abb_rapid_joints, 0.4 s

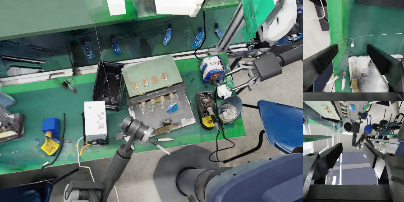R joints -85 43 79 -107 129 70 94, 368 -174 296, 1 100 -10, -99 0 -11, 52. L joints 49 75 132 105 138 127 -134, 353 273 30, -2 8 -100, 99 -16 -3, 69. Camera 183 230 1226, 24 -10 -97, -38 -92 0
T_ROB_R: MoveAbsJ [-84.9,42.7,78.7,-107.0,128.8,70.2,94.3], vmax, fine, tool0;
T_ROB_R: g_MoveTo 52.3;
T_ROB_L: MoveAbsJ [48.6,74.7,131.6,105.0,138.4,126.5,-134.1], vmax, fine, tool0;
T_ROB_L: g_MoveTo 69.5;

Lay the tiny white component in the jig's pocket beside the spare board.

T_ROB_R: g_MoveTo 54.2;
T_ROB_L: MoveAbsJ [49.9,75.6,130.0,104.0,141.0,126.8,-131.8], vmax, fine, tool0;
T_ROB_L: g_MoveTo 55.5;
